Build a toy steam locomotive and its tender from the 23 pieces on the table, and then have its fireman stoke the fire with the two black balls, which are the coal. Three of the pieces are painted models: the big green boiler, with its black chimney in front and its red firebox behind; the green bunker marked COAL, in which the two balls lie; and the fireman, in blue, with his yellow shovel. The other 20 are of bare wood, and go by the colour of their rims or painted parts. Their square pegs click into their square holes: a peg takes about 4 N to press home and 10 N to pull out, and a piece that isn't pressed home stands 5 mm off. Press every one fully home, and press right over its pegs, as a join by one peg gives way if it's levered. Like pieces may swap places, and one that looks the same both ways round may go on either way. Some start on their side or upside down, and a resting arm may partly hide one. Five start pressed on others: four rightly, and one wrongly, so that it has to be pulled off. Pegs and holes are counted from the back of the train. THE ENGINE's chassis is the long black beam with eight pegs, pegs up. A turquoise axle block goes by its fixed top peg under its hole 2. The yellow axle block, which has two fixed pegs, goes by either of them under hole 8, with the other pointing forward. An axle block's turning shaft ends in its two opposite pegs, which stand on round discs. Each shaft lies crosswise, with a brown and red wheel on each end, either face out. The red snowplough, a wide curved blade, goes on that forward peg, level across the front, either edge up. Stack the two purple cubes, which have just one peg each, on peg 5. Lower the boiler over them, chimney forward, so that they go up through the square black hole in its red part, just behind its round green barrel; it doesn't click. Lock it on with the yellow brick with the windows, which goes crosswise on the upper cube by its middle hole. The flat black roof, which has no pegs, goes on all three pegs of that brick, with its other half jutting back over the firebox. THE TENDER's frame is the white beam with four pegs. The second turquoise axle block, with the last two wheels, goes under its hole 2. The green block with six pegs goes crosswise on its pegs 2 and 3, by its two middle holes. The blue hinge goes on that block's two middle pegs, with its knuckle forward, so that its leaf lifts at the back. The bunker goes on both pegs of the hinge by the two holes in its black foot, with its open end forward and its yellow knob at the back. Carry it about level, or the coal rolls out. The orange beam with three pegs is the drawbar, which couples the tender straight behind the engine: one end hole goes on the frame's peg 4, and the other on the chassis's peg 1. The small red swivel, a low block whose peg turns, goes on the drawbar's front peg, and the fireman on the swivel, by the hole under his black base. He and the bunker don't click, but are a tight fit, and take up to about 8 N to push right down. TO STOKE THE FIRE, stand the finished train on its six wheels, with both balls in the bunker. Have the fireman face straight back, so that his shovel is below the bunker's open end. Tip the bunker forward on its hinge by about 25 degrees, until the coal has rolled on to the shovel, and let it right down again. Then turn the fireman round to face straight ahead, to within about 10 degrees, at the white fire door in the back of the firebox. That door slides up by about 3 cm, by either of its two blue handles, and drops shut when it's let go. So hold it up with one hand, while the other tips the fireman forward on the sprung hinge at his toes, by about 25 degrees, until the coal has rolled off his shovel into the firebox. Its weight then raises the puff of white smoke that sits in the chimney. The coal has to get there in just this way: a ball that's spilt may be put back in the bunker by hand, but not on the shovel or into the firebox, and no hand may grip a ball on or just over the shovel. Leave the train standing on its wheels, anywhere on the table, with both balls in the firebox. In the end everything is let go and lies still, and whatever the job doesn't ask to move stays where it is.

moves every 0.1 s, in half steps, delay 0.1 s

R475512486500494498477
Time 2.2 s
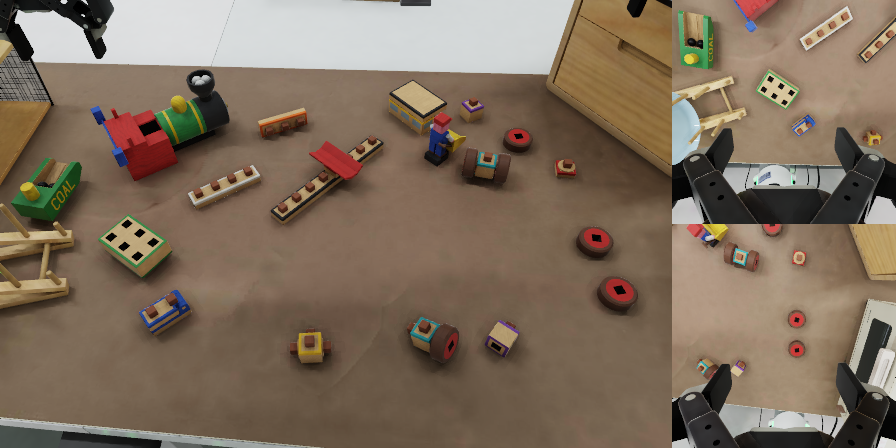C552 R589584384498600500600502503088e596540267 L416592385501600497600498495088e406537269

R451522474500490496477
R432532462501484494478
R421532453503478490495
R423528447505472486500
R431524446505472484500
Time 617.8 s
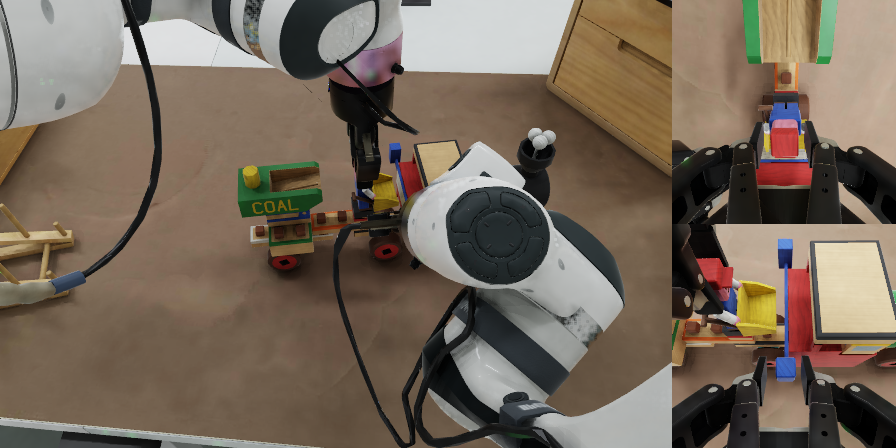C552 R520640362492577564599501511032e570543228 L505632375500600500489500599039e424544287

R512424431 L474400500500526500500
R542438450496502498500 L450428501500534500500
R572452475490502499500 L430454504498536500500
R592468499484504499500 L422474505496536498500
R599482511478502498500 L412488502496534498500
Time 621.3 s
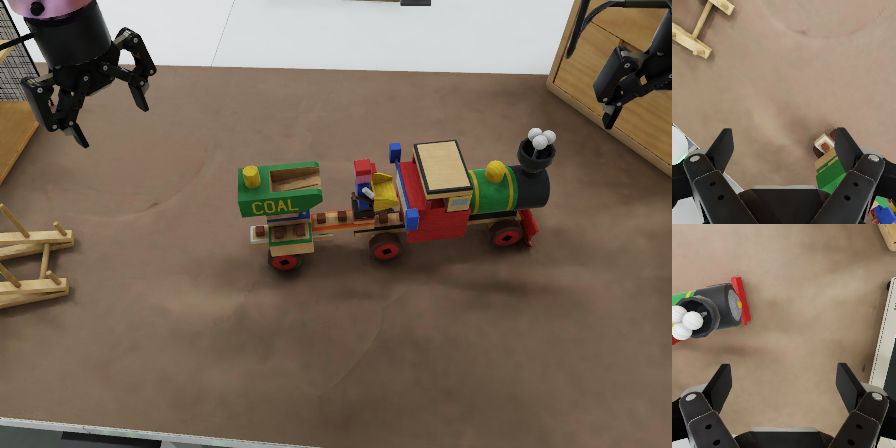C552 R591615374500600503600500494087e595537251 L424614379499600498566503575088e404537262

R505504506494494501500 L491508507506504497500
R500504504494494501500 L497508506506502497500
R498504502496494500500 L499508508506502497500
R498504502496494500500 L499508508506502497500
R498504502496496500500 L499508508506502497500
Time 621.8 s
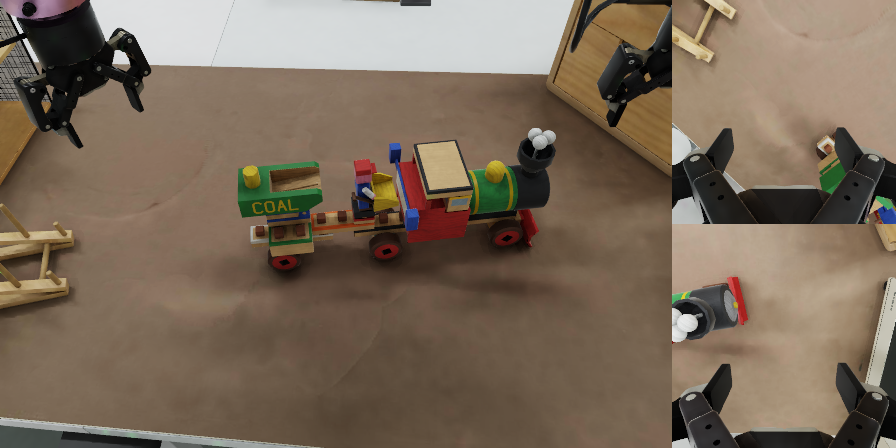C552 R592615375500600501600500494087e595537253 L423614379499600498567502574088e403537262

R498504502 L501508506
R498504502 L500506502
hold
hold
L504498500
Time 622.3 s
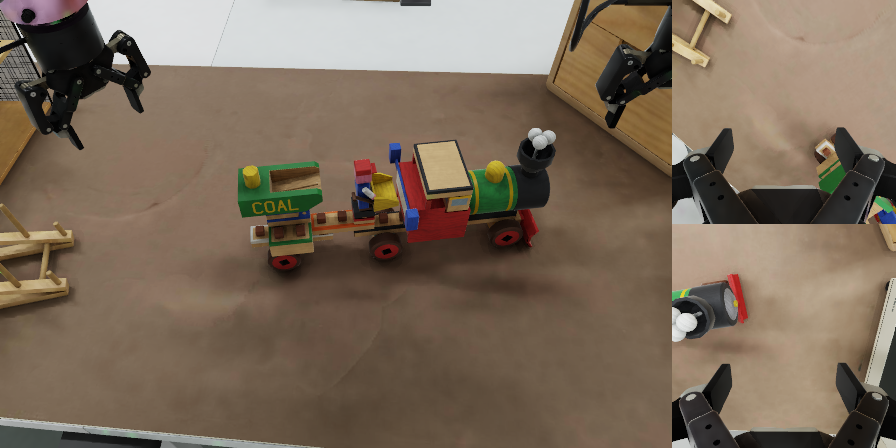C552 R592616375500600499600500496087e595537255 L422615380499600500568500574088e403537261

L504498500
L504500502
L504500502
L504500502
L504500502
L504500502
hold
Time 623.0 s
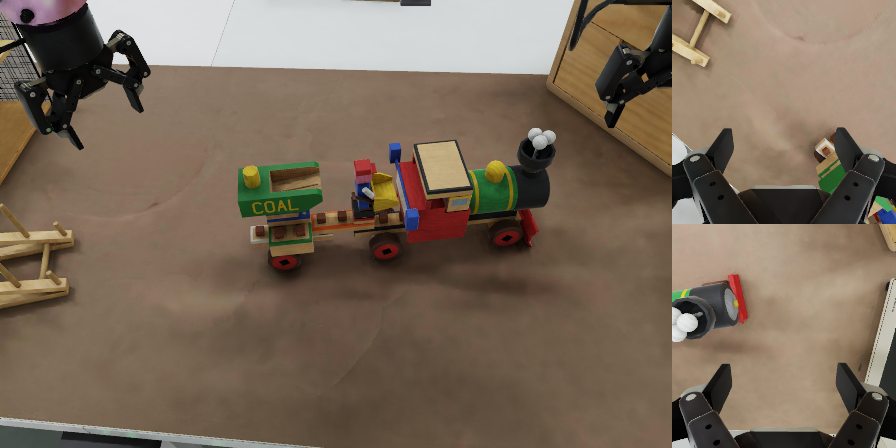C552 R592615375500600499600500496087e595537255 L423615379500600500568500574088e403537261

hold
hold
hold
hold
hold
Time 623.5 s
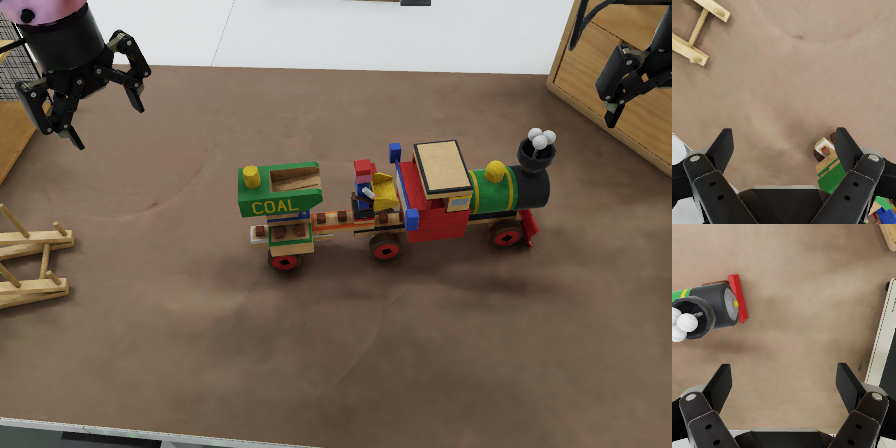C552 R592615375500600499600500496087e595537255 L423615379500600500568500574088e403537261

hold
hold
hold
hold
hold
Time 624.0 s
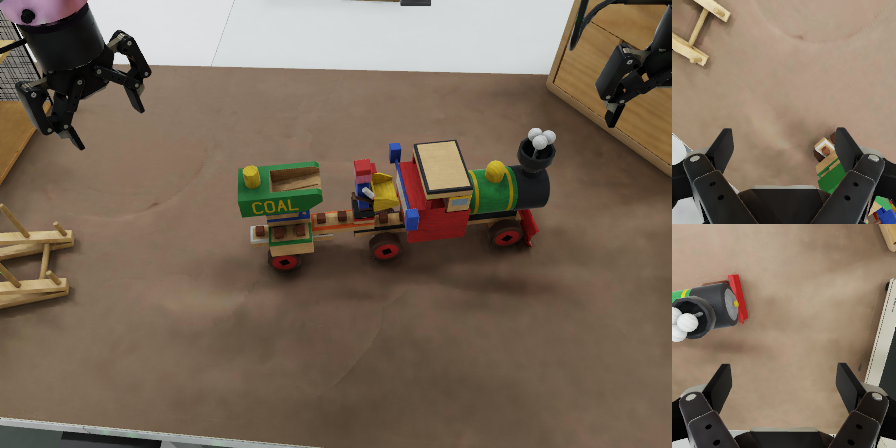C552 R592615375500600499600500496087e595537255 L423615379500600500568500574088e403537261

hold
hold
hold
hold
hold
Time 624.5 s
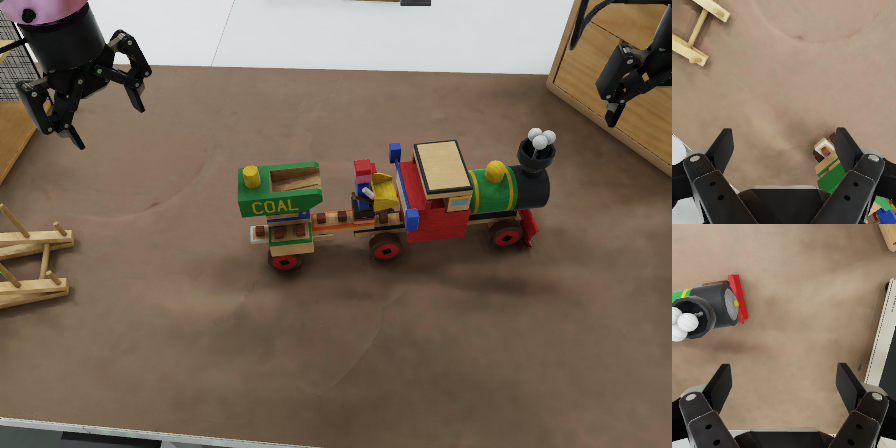C552 R592615375500600500600500496087e595537255 L423615380500600500568500574088e403537261

done
